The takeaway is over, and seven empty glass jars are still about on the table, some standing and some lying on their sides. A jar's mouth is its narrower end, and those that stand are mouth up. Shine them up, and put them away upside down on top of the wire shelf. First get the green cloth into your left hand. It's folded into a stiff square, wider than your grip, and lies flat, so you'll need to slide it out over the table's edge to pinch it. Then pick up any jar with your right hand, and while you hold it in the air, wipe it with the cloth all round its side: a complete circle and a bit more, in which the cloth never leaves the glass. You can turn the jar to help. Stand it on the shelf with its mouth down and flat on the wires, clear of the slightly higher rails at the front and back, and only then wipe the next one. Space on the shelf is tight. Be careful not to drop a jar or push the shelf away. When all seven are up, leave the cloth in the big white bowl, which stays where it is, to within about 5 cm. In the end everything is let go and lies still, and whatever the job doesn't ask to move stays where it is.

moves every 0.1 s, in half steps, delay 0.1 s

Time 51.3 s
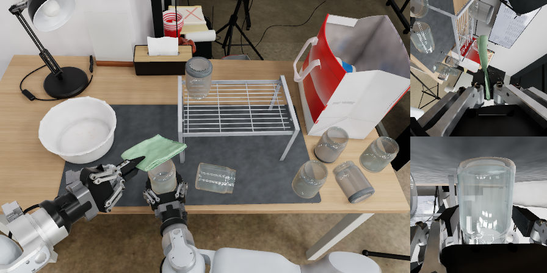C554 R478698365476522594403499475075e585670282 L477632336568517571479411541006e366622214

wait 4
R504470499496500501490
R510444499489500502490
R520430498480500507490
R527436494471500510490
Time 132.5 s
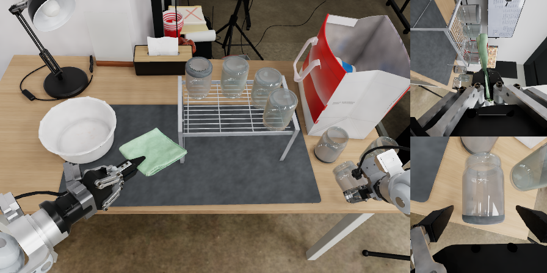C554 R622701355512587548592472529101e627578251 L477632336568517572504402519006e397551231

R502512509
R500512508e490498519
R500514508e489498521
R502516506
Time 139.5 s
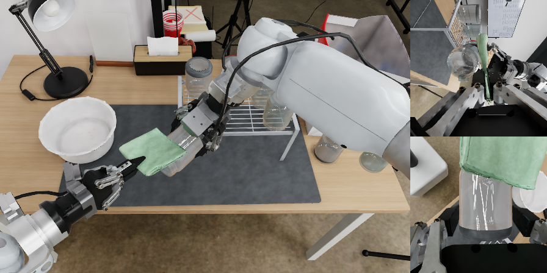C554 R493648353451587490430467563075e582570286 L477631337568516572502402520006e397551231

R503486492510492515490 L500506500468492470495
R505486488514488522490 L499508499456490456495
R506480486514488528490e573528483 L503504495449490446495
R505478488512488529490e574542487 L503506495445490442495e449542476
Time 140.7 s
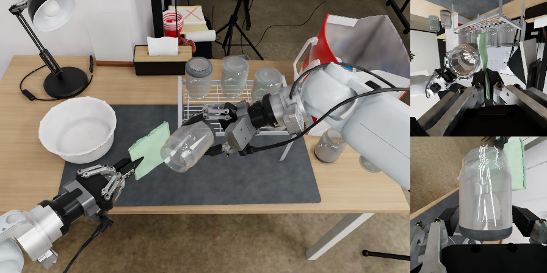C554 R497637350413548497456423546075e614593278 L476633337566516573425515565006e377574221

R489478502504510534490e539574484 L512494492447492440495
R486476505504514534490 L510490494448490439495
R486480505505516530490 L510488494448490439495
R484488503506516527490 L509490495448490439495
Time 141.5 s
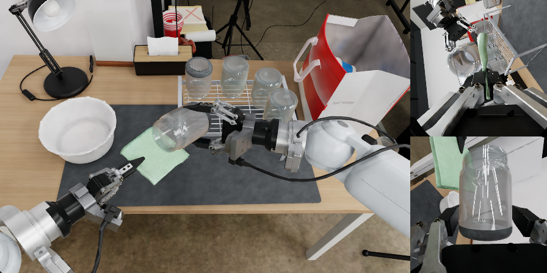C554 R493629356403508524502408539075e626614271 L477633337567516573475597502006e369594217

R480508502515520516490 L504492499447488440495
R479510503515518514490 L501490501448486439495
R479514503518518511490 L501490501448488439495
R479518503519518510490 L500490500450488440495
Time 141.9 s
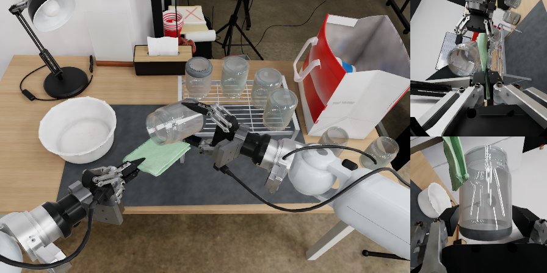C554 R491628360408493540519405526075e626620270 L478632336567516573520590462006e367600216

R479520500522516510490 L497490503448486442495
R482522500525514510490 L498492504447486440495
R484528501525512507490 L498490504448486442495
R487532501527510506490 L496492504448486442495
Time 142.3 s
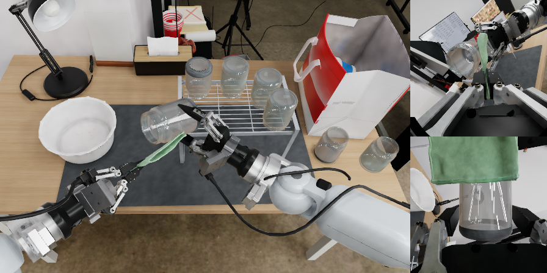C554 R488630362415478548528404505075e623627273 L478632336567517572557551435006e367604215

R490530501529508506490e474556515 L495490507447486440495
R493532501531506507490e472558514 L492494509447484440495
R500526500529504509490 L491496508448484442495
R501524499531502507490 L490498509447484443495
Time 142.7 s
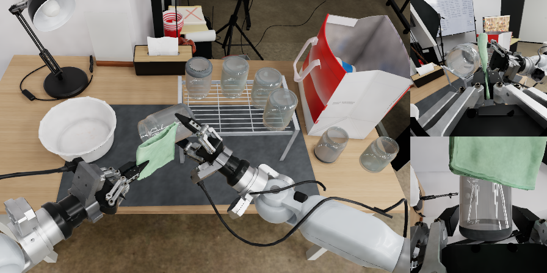C554 R487635362419463546532407481075e618637277 L479631335568516572573493432006e367606215

R504522496531500507490 L490498509447484443495
R505520493529496509490 L490500509447484443495
R507514493528494510490 L491504508448486445495
R507512493525494510490 L493504507453488453495
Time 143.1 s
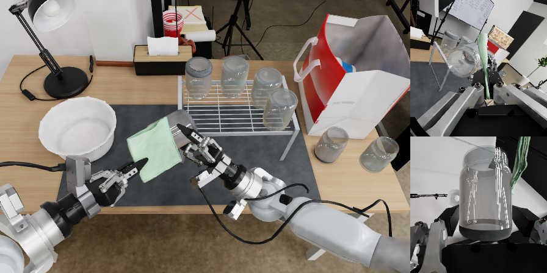C554 R487639360421450535537415462075e612643280 L478631336568516572564439453006e366608215

R507508496518494508490 L493506507465490467495
R507502493515494508490 L491506505471490470495
R506498489515494508490 L493504504468490467495
R506498486514492509490 L496506504467490465495
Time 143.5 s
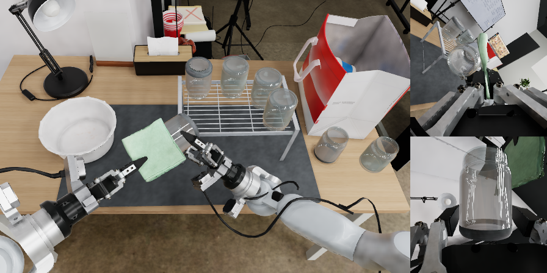C554 R489640358423442524543423453075e606647283 L478631336568516572545414477006e366608215

R505496490509494508490e484522501 L496506504480494480495
R503496497e492518497 L494510502493498495495
R501492501 L494506502
R501492501 L496506504
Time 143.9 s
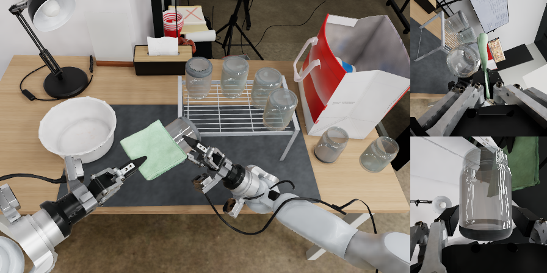C554 R489641357424438519547427451075e604651283 L478631336568516572535407488006e366608215

R500492500 L497506503
R500492500 L497506503
R501492499 L496506501
R501492499 L497506500
R501494499 L499506501
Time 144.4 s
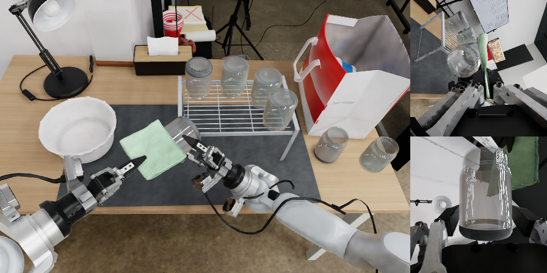C554 R489641357424438519547427451075e604651283 L478631337568516572534407488006e366609215

R501494499 L499506501
R501494499 L499504501
R499494499 L499504501
R499496499 L499504501
L499504501
L497504500
L497504500
L499506501
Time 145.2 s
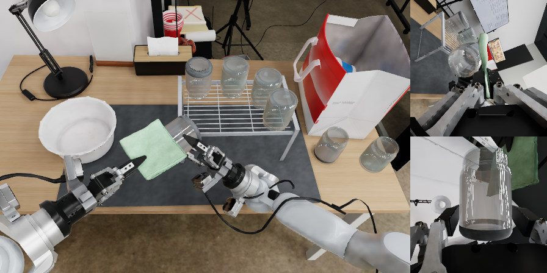C554 R489640357424438519547427450075e603651283 L478631337568516572534407488006e366608215

L499506501
L499506501
L497506500
L497506500
L499506501
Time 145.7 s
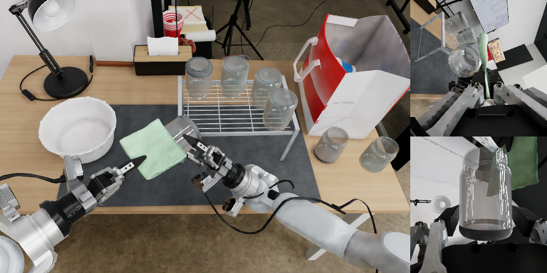C554 R489640357424438519548427450075e603651283 L478631337568516572534407488006e366609215

L499506501
L499506501
L497506500
L497506500
L499506501
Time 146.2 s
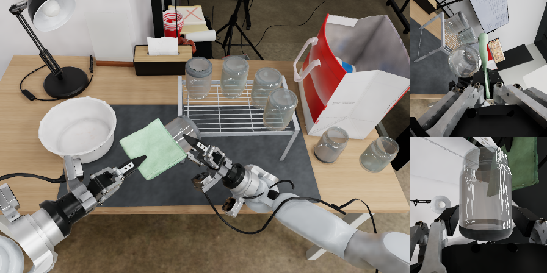C554 R489640357424438519548427450075e603651283 L477631337568516572534407488006e366608215

L500506500
L500506500
L497506500
L497506500
L500506500
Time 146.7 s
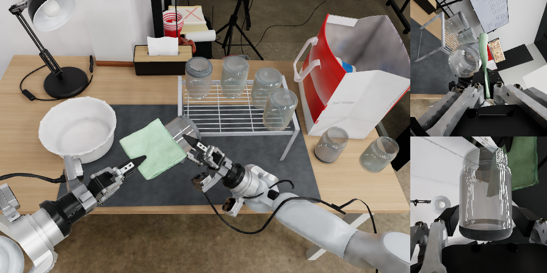C554 R489640357424438519548427450075e603651283 L477631337568516572535407488006e366608215

L500506500
L500506500
L499506499
L499506499
R506518516499504496490 L500506500
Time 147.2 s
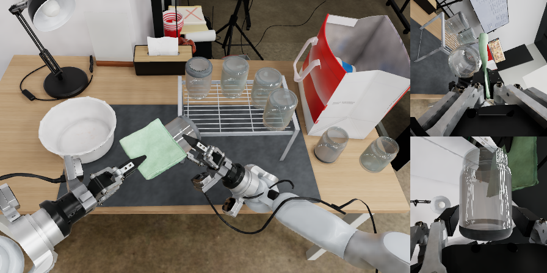C554 R489640357424438519548427450075e603651283 L477631337568516572535407488006e366608215

R512538535499508493490 L500506500
R522544558497518484490 L500504500
R531546571494526476490
R527534551496520480490 L501490499
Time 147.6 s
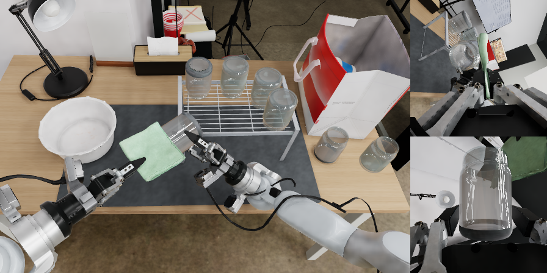C554 R492644364422442525539425447075e604650283 L477633337567518572536407490006e366608215

R526524547496518477490 L501490499
R525524555496522469490 L503490500
R540516566498524464490e539468481 L503494500531508532495
R536514562498520464490e534468484 L500496500560514564495
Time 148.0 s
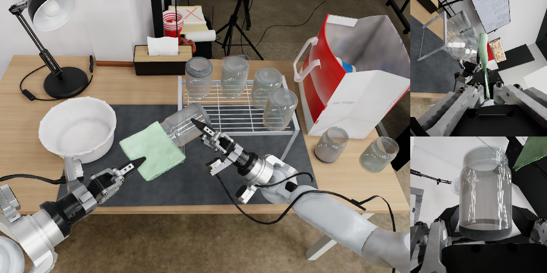C554 R497647374418457537518419444075e610644281 L477632337567517572539409484006e366608215

R538508560498518464490 L499500501568516573495
R538506560499518463490 L500500500568516573495
R536508556499518463490 L499502501568514573495e500502500
R534510553501518462490 L499500501569516572495
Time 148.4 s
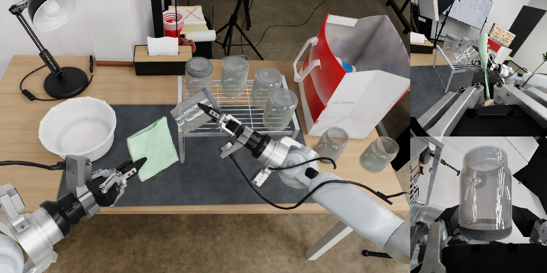C554 R503646386415477547491418444075e615636279 L477632337567517572572460443006e366607215

R534510550501518462490 L499500501569516572495
R534510547501520462490 L499500501568514573495
R533512543502520463490 L500500500568516573495
R530510537503520465490 L500498500568516573495
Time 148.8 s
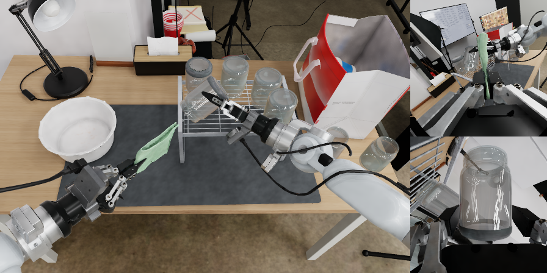C554 R508646395418498557464425445075e618627279 L478631337566516573566534433006e366607215

R529512533505522463490 L499500501568516573495
R528512529505522463490 L500498500569516572495
R523514523505522466490e503482497 L499500501568516573495
R524514521505524466490e500486500 L500500500568516573495
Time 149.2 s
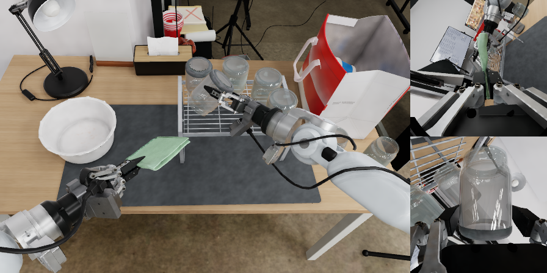C554 R512646401428514568439439449075e619620278 L478631336567515573522589461006e367604215

R520512517503524468490 L500498500569516572495
R518508514505524469490 L501500499569516572495e507458505
R512512508505524469490 L501500499568516573495e511444506
R512518505503526468490 L500502497568516576495
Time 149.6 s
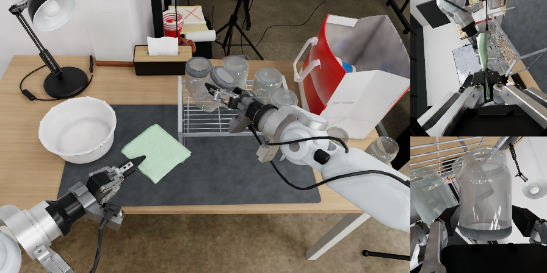C554 R514646404445525580420456459075e618616280 L478631336567514572468594512006e368599216

R512516505503526468490 L499500499569516575495
R512514505500524467490 L501500499568516573495
R515514508499524466490 L501502499568516573495
R516514512499524466490 L502504496569516575495
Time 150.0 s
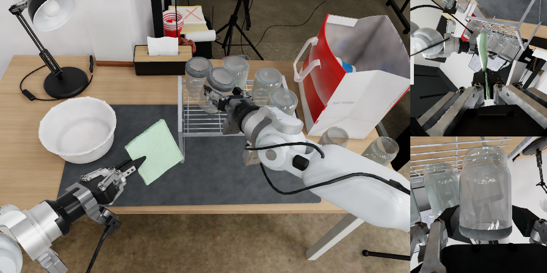C554 R515647404466534588407476473075e612611284 L478631336568514572431545556006e371586218

R516520515496524466490 L500506497566516575495e540414521
R520524522495524464490 L500504497566516575495e541420522
R521524527497516479490 L500506497552512558495
R521526524499510493490e484518512 L500508497532508536495
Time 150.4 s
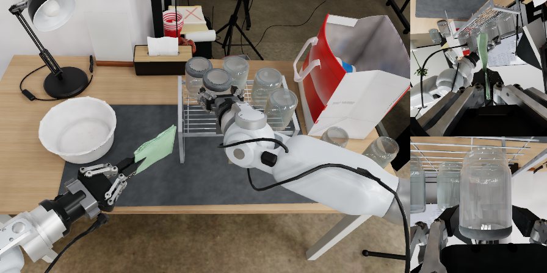C554 R514650406485541590401497485075e602606291 L478631336568515572433474569006e378572221

R528530523500508497490e497524505 L501506499523506525495e497506503
R523532517500506497490 L500504500519504521495e489516497
R520526514 L500500500517504517495
R522526515497506497490 L501500499516504518495
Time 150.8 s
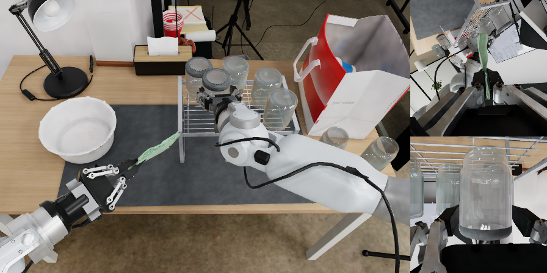C554 R515653408487541590401498487075e600608293 L478632336568516572443449565006e379571222

R520524514497504497490 L500502500513502515495
R522522510 L499502499507502507495e495510497
R524524508500506497490 L500504497e490516495
R524520508500506497490
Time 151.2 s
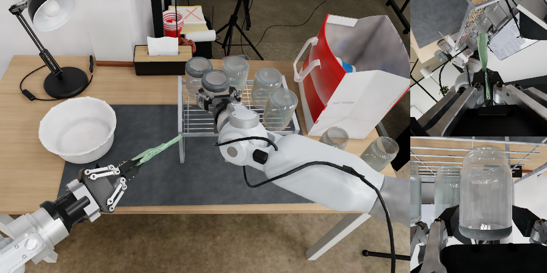C554 R515655409486541590401498486075e599609293 L478632336568516571449440562006e379571222

R522516507499506496490
R522512507499506496490
R522512507500506497490
R524510506
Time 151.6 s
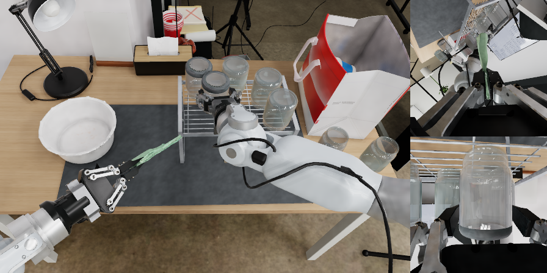C554 R515656410487541590401498487075e599609293 L478632336568516571449441562006e378572222

R524512506
R517510504
R511506503
R507502502
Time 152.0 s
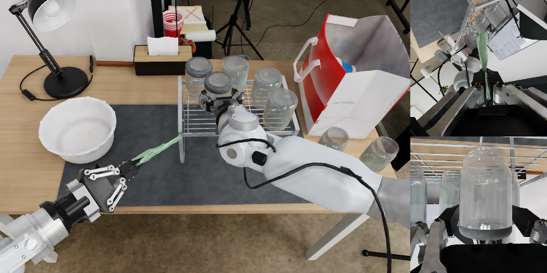C554 R517657410489541590401499489075e599610293 L478632336568516571449440562006e378572222

R504502502
hold
hold
hold
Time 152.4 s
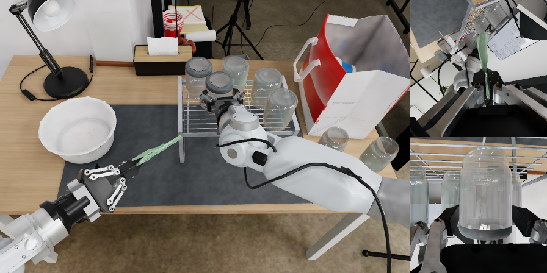C554 R517657410490541590401499489075e599610293 L478632336568516571449440562006e378572222

hold
R499500499500500500514 L500500500507502507495
R499498499500500500513 L500500500515504516495
R500498497500498500512 L497502503517502519495
R499498496 L497502503517502519495
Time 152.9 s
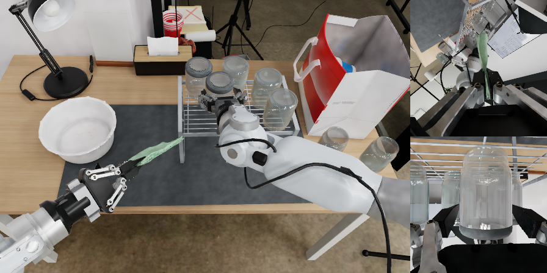C554 R518657410490541591401499489085e600610293 L478632336568516571455432558006e379571222

R500484479 L499504499516504518495
R498468459 L500506497516504518495
R498460453 L500506500513502515495
R495464456 L500506500509502513495
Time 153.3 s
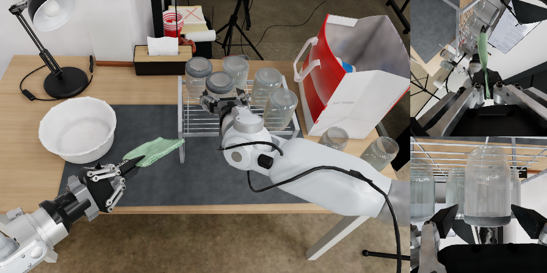C554 R519653406490541591401499489087e602608291 L477632337568516572466420550006e380569222

R496472463 L501504499506502510495
R496478469 L501502499507502507495
R497484479 L499502499504502504495
R497486481 L499504499
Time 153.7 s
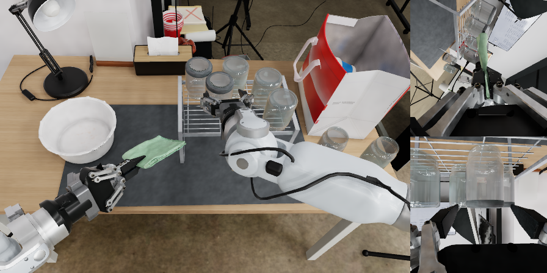C554 R519648400490541591401499489087e606606289 L478632336568516571472415546006e380568223

R498488483
R498488483
R498490486
R498490486
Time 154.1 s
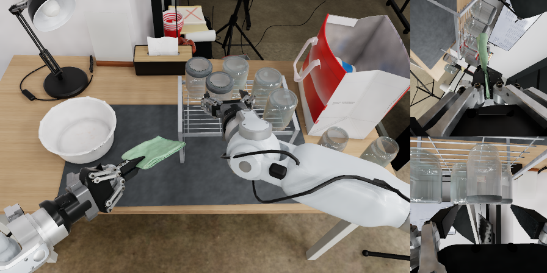C554 R519646397490541591401499489087e607605288 L477632336568517571473415546006e380568223

R498490486
R498494489
R496498493
R498500494
